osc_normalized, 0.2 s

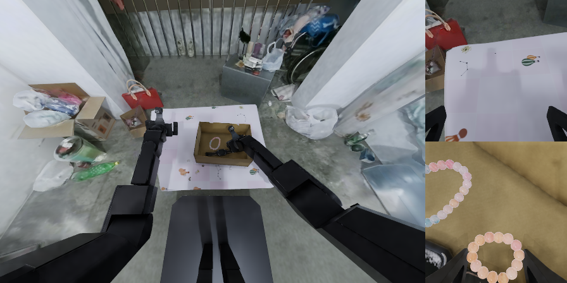R 574 -91 35, 43 27 -86, 52 -85 -1, 54. L 616 279 183, 84 10 -53, 3 -99 -14, 99. Base. Camera 218 25 688, 50 0 -87, 1 -100 0

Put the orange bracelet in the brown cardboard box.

[0.020, -0.005, -0.031, 0.002, -0.002, -0.005, 0.75, 0.000, 0.000, 0.000, 0.000, 0.000, 0.000, -0.98, 0.000, 0.000, 0.000]
